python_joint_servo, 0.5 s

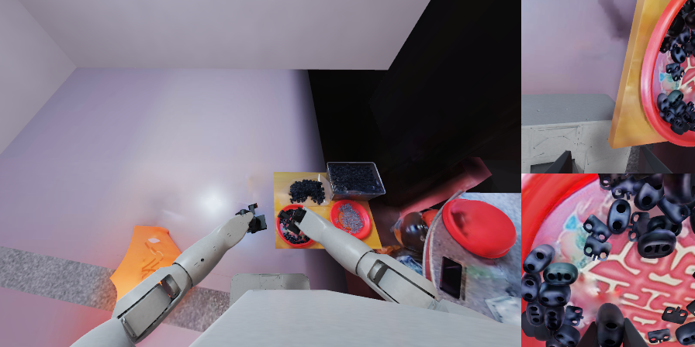R joints -15 -20 54 56 7 -46 29, 407 -125 62, -1 2 -100, 85 -52 -2, 14. L joints 9 24 -50 -70 91 36 -29, 397 52 122, 7 -37 -93, 17 -91 38, 37. Torso joints -169. Base. Camera 161 59 1106, 49 0 -87, 0 -100 0
right.servo_j([-0.253, -0.341, 0.949, 0.975, 0.119, -0.797, 0.503])
right.gripper.move(0.014)
left.servo_j([0.154, 0.416, -0.873, -1.223, 1.584, 0.626, -0.515])
left.gripper.move(0.037)
torso.move(-0.169)
base.move(0.000, 0.000, 0.000)

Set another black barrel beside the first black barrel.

right.servo_j([-0.173, -0.521, 0.923, 1.098, 0.102, -0.742, 0.523])
right.gripper.move(0.007)
left.gripper.move(0.038)
